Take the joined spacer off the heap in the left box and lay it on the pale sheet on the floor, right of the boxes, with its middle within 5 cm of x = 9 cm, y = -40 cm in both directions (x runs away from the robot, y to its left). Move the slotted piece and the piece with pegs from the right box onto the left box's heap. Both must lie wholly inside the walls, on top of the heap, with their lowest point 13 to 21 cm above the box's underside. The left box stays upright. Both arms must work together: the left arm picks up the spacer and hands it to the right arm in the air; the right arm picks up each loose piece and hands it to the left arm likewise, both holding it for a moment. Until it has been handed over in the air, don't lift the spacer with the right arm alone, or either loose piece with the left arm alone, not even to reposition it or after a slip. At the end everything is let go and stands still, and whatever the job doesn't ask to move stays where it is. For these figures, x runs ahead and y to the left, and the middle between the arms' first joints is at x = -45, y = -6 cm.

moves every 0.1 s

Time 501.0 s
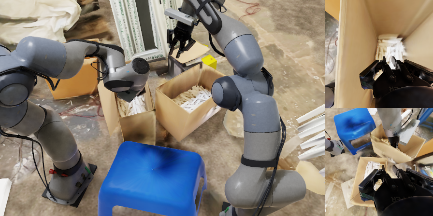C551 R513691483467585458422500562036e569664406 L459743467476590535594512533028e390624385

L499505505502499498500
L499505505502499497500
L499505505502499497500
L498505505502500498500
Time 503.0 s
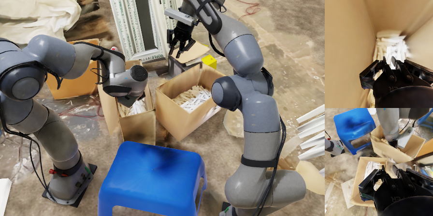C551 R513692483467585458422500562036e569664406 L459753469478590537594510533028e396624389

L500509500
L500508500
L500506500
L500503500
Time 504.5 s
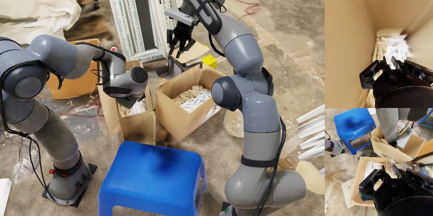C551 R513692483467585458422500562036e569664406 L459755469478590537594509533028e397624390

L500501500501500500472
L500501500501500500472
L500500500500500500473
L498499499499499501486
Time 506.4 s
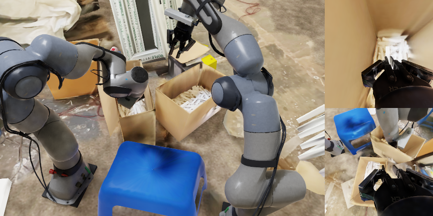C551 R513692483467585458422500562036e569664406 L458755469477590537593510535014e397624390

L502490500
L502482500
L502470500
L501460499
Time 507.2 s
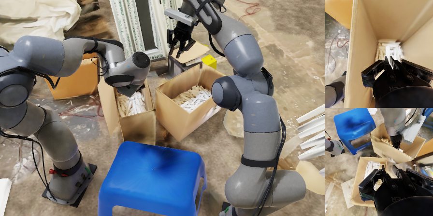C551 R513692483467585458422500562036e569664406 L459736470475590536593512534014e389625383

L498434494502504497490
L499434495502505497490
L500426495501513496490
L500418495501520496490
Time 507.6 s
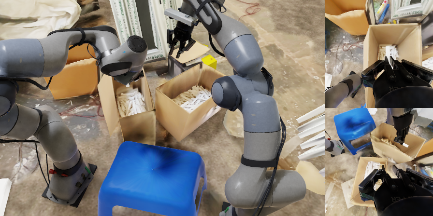C551 R513692483467585458422500562036e569664406 L460716470479590538596511526014e379627377

L516426497501529495490
L532439498500534494490
L552465499500537494490
L568486501499539494490
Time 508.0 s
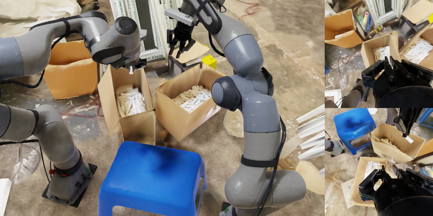C551 R513692483467585458422500562036e569664406 L467699469494591542600508496014e371630375

L578500504499539494490
L582506506499538495490
L575507509499533497490
L568505510500529497490
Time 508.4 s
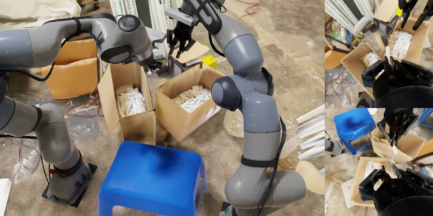C551 R513692483467585458422500562036e569664406 L491699469518591537588502453014e376627385

L554502509500522497490
L542500508500516497490
L527498506501510498490
L516496505501505498490
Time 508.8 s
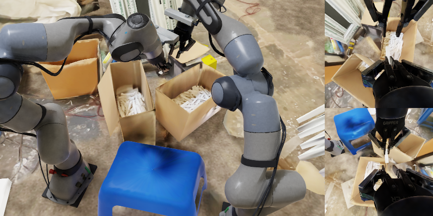C551 R513692483467585458422500562036e569664406 L502700471524591533579502439014e383625391

L509496503501502497490
L507496503500501497490
L506497503
L505497503
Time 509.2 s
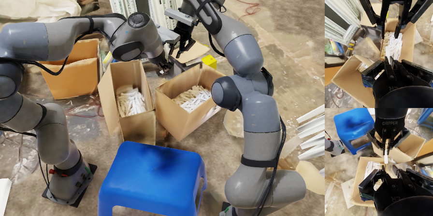C551 R513692483467585458422500562036e569664406 L503700471525591533579501438014e383625392

L504498502
L503499501
L502499500
hold
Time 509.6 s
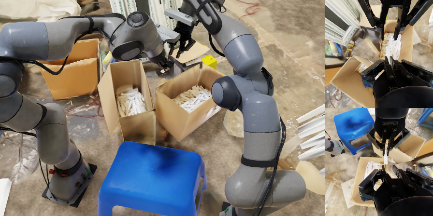C551 R513692483467585458422500562036e569664405 L504699471526591533578500438014e383625392

hold
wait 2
R496507495
R493513490
R491519484
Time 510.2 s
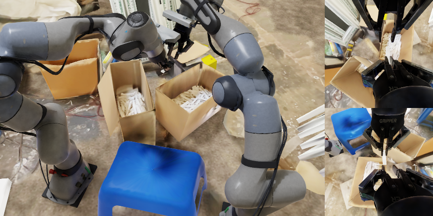C551 R511694483467585459422500563036e569661403 L504699471526591533578500438014e383625392

R492521478499500500500
R495518477
R497515479
R500508485
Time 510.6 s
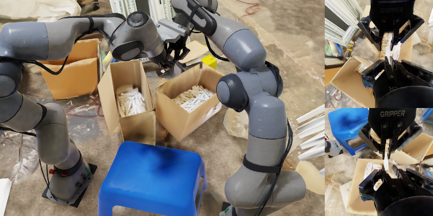C551 R508701478469586459422502563036e570652397 L504699471526591533578500438014e383625392

R501502491499501503500
R501498496500501504500
R501496499500501504500
R500496501500501504464
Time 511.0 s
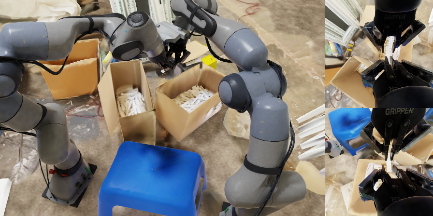C551 R509702476470586459422503563036e571649394 L504699471526591533578500438014e383625392

R499496501500501505464
R498497501500501504464
R498498501500501503480
R499498500499500502485
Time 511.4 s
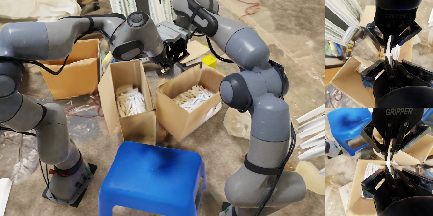C551 R509701477468585459423501563015e572648394 L504699471527591533578500438014e383625392

R499498500499500501485
R499498500499500501485
R499498500
R499498500
R499498500
R499498500
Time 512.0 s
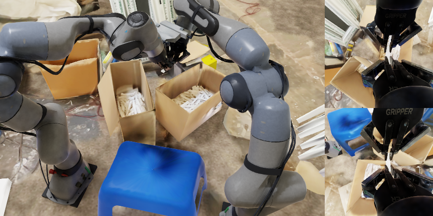C551 R509701477467585459423501563015e572648394 L504699471527590533578500438014e383625392

R499498500
hold
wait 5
L499502500
L499502500
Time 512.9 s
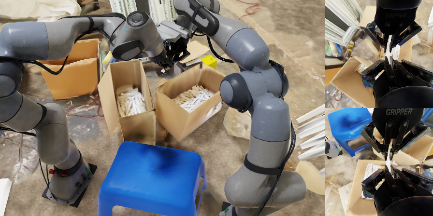C551 R509701477467585458423501563015e572649394 L504699471527590533578500438014e383625392

L499502500
L499502500
L499502500
L499502500
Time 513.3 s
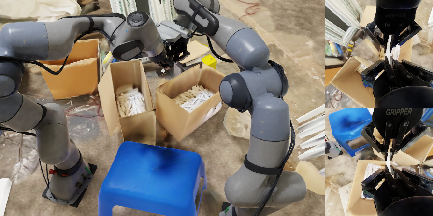C551 R509701477467584458423501563015e572649395 L504699471527590533578500438014e383625392

L499502500
L498502499500500501522
L498502499500500501522
L498502499500500501522
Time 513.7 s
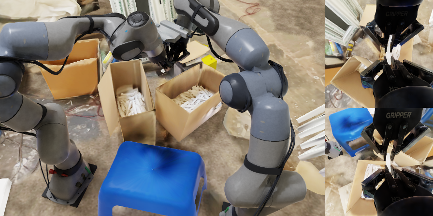C551 R508700476467584458422501563015e572649395 L503700471526591533578500438028e383625393

L499500498501500500514
R512505512 L495487492
R524507521 L490476486e473506497
R549511522501501499490 L475471480506498495500e452513486
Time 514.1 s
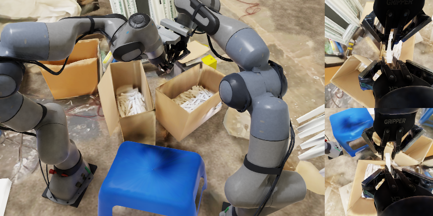C551 R510699478466584458423501564015e573649395 L502700470524591533579502439036e382626392

R570516520502500499490 L461468476510496491500
R589521511503498498490 L447471470514495488500
R599523501503497498490 L436477467516494486500
R603525490503496496490 L434481468517494485500
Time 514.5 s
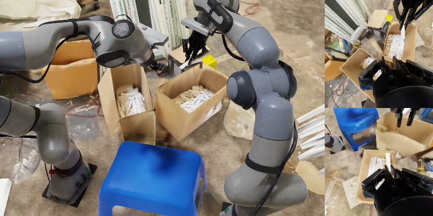C551 R529702484464584459424499565015e579650396 L493695466526586543583504444036e369629386

R603523482503496495490 L437484470517495484500
R601522478504496495490 L449487475515496486500
R599522477504496495490 L461488480513498488500
R599524478505496495490 L477490486510500491500
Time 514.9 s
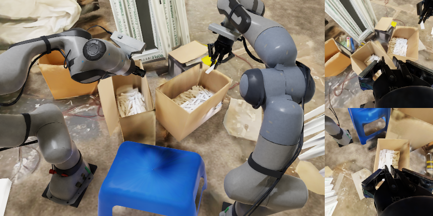C551 R562708481466585460423499564015e588645391 L476692459531576557587503450036e349644370

R599525479505496495490 L489491491507501493500
R599525479504496495490 L497492495505501494500
R599525479504496495490 L501492497504501495500
R596532481504496495490 L502491498504501496500e490508502
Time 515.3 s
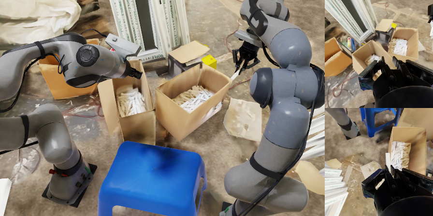C551 R587713478468587462422499563015e594642388 L473692458532575558587502450036e346648367

R593539482504496495490 L502491498503501496500e490508503
R574558484503495496490 L501492497502502496500
R557576486503495496490 L501495495501502497500
R534593489502495496490 L500497495
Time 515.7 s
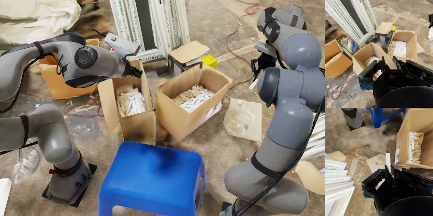C551 R611724475469588465422498563015e600643387 L474690458534572561587501450036e345649367

R519602491501495496490 L499499496
R510604491500495497490 L500500498
R509602490500495497490
R510591491501495497490
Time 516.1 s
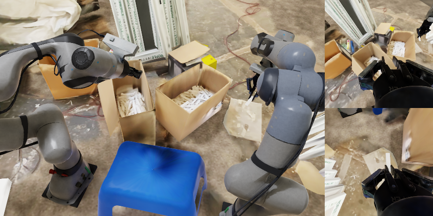C551 R613754475470589465423498563015e602649392 L474690457536571560586500449036e343650368

R511581491501494497490
R511568492501494497490
R511559492501494497490 Le499498507
R510548493501494496490 Le499498507
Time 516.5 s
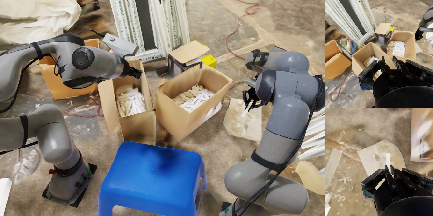C551 R613779474470589465423499563015e604657399 L474690457536571560586500449036e342650368

R511541492501494496490
R511533493501494497490
R511527493501495497490
R512519493502495497490 L500499502
